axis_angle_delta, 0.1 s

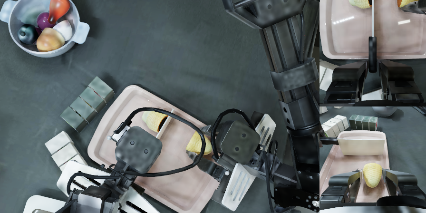R -153 -88 25, 78 -21 -58, -26 -97 0, 35. L -58 7 50, -13 -35 -93, -95 30 3, 12. Camera -107 23 717, 4 -22 -97, -97 -24 1

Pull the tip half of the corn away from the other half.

right position: 0.0 0.0 0.0; rotation: 0.38 0.84 0.39 0.2; gripper: 5.2
left gripper: 0.0
